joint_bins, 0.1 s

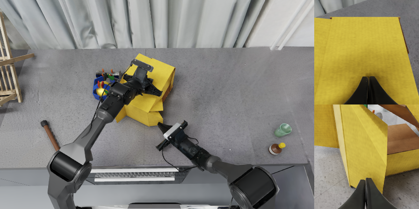R joints 32 98 -33 -14 -48 7, 341 -25 47, 70 66 -26, 69 -73 1, 0. L joints -29 112 -106 -3 39 2, 491 16 154, 65 -38 -66, -50 -86 0, 0. Camera 6 -14 864, 47 0 -88, 0 -100 0

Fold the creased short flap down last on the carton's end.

127 133 119 126 131 130 0 128 128 128 128 128 128 0
